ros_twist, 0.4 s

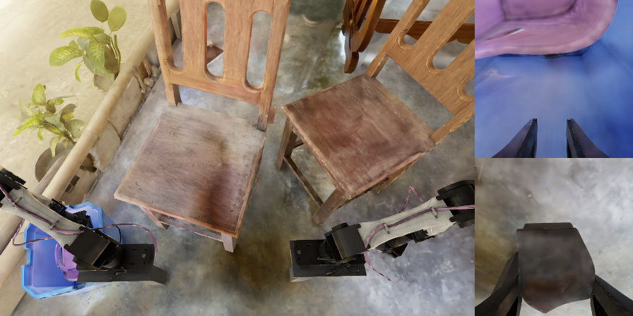R 58 -578 286, -6 12 -99, -71 -70 -4, 49. L 154 551 238, 0 -12 -99, 97 23 -3, 21. Camera -134 -44 1367, 47 -1 -88, -2 -100 0

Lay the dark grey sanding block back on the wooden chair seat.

right_twist: {linear: {x: 0.064, y: 0.002, z: 0.223}, angular: {x: 0.03, y: 0.06, z: -0.09}}
right_gripper: {position: 0.044}
left_twist: {linear: {x: -0.011, y: -0.016, z: 0.141}, angular: {x: 0.10, y: -0.01, z: 0.00}}
left_gripper: {position: 0.030}
